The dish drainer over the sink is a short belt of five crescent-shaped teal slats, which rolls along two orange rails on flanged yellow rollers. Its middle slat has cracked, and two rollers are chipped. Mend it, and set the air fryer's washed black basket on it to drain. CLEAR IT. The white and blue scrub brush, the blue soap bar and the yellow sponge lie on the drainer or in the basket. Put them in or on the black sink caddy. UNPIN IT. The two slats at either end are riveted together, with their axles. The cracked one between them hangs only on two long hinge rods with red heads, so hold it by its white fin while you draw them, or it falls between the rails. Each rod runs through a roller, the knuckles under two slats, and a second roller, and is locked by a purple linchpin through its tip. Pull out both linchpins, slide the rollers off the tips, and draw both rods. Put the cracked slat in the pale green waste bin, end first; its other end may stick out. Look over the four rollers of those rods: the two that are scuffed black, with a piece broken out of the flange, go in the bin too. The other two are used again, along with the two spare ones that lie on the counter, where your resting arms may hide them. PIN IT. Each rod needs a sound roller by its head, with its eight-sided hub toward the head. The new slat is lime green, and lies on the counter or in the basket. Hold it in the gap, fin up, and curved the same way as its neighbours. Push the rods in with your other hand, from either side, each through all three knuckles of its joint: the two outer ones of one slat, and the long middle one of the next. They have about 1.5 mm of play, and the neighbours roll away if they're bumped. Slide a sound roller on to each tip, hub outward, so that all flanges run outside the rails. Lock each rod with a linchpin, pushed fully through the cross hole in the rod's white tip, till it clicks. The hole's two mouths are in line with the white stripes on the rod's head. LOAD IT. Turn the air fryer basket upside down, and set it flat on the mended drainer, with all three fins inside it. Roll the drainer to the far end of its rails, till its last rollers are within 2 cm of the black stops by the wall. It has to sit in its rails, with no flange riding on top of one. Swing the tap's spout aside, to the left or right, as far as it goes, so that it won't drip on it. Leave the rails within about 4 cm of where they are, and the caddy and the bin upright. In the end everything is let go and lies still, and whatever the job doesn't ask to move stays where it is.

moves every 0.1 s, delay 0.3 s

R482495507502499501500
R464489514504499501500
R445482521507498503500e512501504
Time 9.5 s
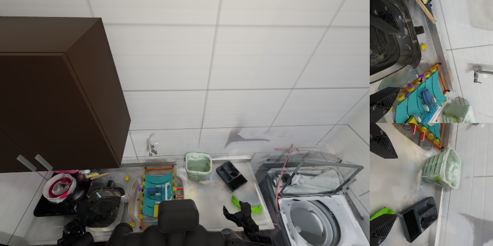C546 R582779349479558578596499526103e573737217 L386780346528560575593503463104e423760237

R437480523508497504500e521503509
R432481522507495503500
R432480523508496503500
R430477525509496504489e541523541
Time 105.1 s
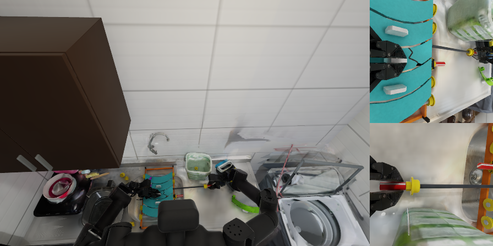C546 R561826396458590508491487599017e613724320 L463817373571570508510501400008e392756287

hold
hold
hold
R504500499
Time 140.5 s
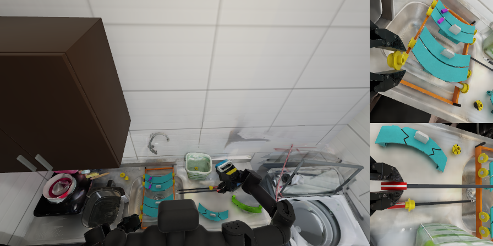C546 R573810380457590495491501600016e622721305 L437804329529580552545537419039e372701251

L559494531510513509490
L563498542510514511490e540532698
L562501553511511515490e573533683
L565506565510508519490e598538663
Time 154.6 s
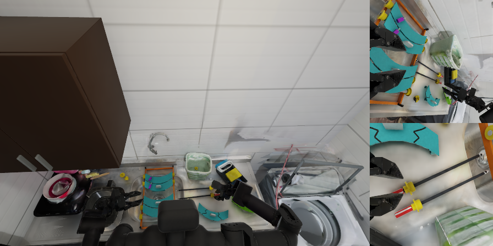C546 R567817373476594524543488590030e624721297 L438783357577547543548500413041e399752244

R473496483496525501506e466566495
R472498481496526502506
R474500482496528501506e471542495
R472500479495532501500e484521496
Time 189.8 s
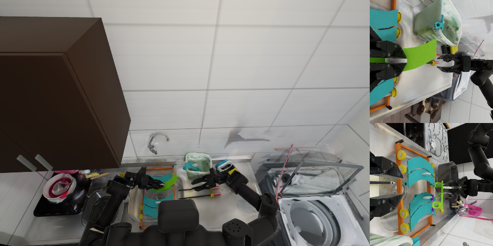C546 R528797380414551491491503600032e614728315 L469790377581558504510494401008e394757292

R559533501510500476500 L491522495503501515493
R557532501510501477500 L494529498501500508493
R555531501510502478500e509495482 L498531499501501503493
R544526499507502482500e507499485 L498521500
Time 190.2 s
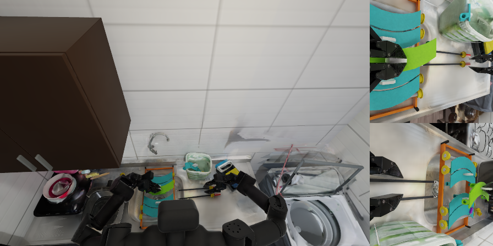C546 R553812381438578500490492599032e620722310 L463799374560580506510500400008e389752293

R532520498505502487500 L499508499
R516510499503500493500
R504503498 L499500502
hold
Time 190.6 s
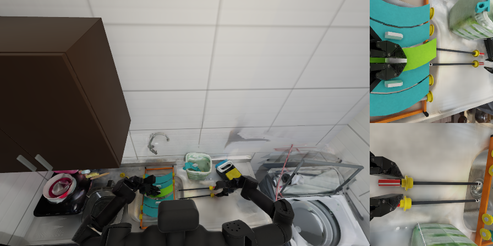C546 R572822381461591511489483598032e623719305 L463807373558581506509501400008e389752293

hold
hold
hold
R500506500492501499500
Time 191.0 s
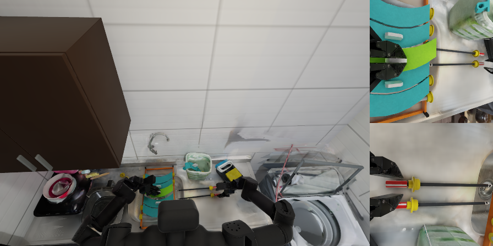C546 R573823381463592512488483598032e622720306 L463807373558581506509501400008e389752293

R500512500483502498500
R497512506483502498500
R497511507486502498500
R499507505493501499500
R499502504
R499508501498500500495
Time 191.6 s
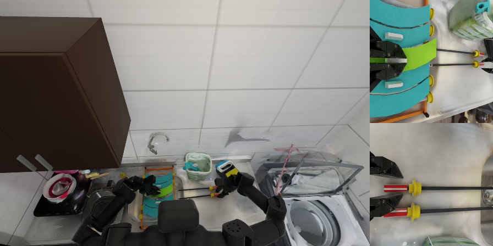C546 R573828380466593490490507599032e617725312 L463807374558581506509501400008e389752293

R497515500497500500495
R497511500499500500468
R499504499500500500470
R500500500500500500480
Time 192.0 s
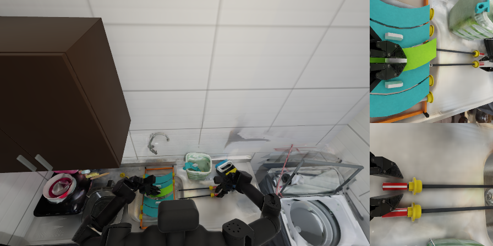C546 R573832381466593487490510599029e614727316 L463807374558581506509501400008e389752293

R500500500500500500484
R500500501500500500484
R500500500500500500484
R500500500
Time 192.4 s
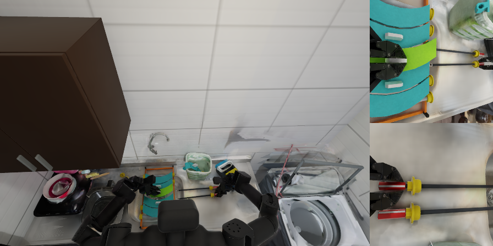C546 R572833380466593487490510599016e614728316 L463807374558581506509501400008e389752293

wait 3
R503488501
R505476501
R504480503502501501490
R501490503503500501490
R499496501506500502490
R497497501511500504490
R497499499516500506490
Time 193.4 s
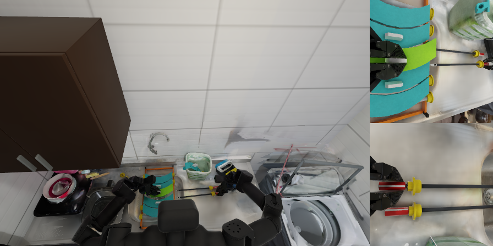C546 R574827380466593488491509599016e617725314 L463807374558581506509501400008e389752293

R495501498520500507490
R493503496517500506490
R492504495513499504490
R494503497507499502490
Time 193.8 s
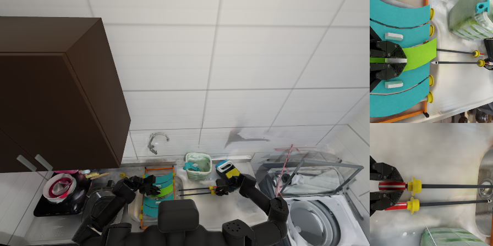C546 R572826383459591511492484598016e620723307 L463807374558581506509501400008e389752293

R497502496
hold
hold
hold
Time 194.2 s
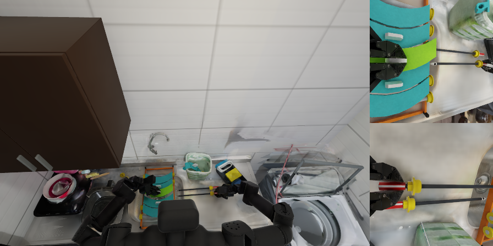C546 R571827382456588521492473596016e623721302 L463807374558581506509501400008e389753293

hold
R497498500 L501506500499499499493
R495498499 L501513500
R497498500 L501519499
L501521498
L502521497
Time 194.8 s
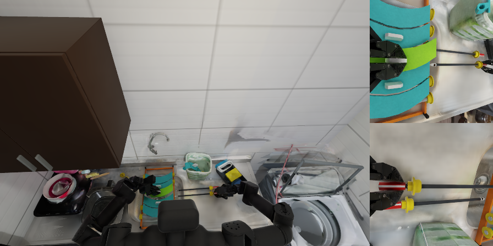C546 R570827381456587521491473596016e623721302 L463808374559581507510501400008e390753292

L502520496
L501512497
L501505498
hold
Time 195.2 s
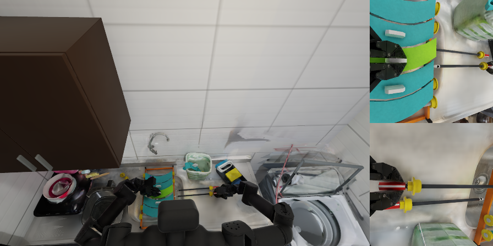C546 R569827381456587521491473596016e623721302 L463816374559581507510501401008e391755292

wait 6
R499501499500500498490 L500499500499501500493
R497502499
R491500498
R490501498
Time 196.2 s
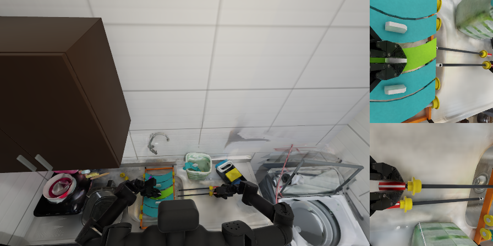C546 R570827382457588521492473596016e623721302 L463818373559581506509500400008e392755292

R484500497
R481500497
R475500496
R470500496
